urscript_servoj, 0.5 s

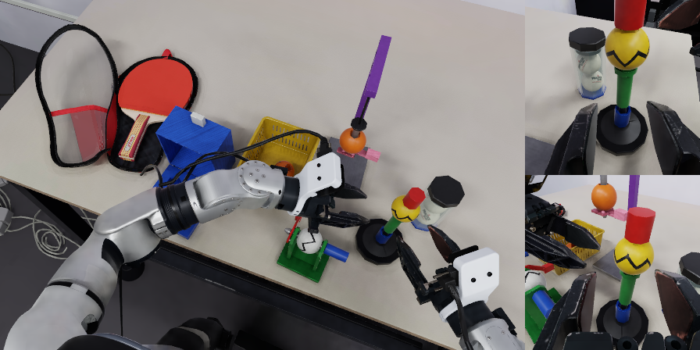R joints -14 -71 19 -1 64 7 30, 342 -164 149, 70 68 -19, 70 -72 0, 44. L joints -58 25 -48 22 -53 24 -24, 365 -80 121, 37 -88 -30, -91 -40 5, 36. Camera 74 -59 687, 43 21 -88, 44 -90 0
servoj([-0.2530, -1.2379, 0.3275, -0.0163, 1.1158, 0.1204, 0.5224]) # right
rq_move(122) # right
servoj([-1.0203, 0.4450, -0.8373, 0.3927, -0.9279, 0.4218, -0.4163]) # left
rq_move(146) # left

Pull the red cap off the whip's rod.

servoj([-0.2617, -1.2992, 0.2789, -0.0426, 1.1893, 0.1642, 0.5329]) # right
rq_move(123) # right
servoj([-1.0240, 0.3892, -0.8798, 0.5006, -0.8654, 0.3138, -0.5109]) # left
rq_move(148) # left
